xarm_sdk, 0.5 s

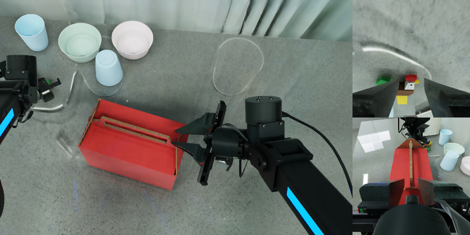R 401 -58 220, 27 82 -50, 95 -31 0, 26. L 584 322 27, 42 24 -88, -49 87 0, 40. Camera 168 6 853, 40 -9 -91, -2 -100 8
right.set_servo_cartesian([400.7, -58.0, 219.9, -179.6, -59.7, 71.6])
right.set_gripper_position(261)
left.set_servo_cartesian([583.8, 321.9, 26.8, -179.8, 28.9, -150.4])
left.set_gripper_position(404)

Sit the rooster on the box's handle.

right.set_servo_cartesian([400.5, -58.0, 219.6, -179.5, -59.7, 71.5])
right.set_gripper_position(266)
left.set_servo_cartesian([591.3, 324.1, 14.7, -179.7, 29.0, -150.8])
left.set_gripper_position(402)
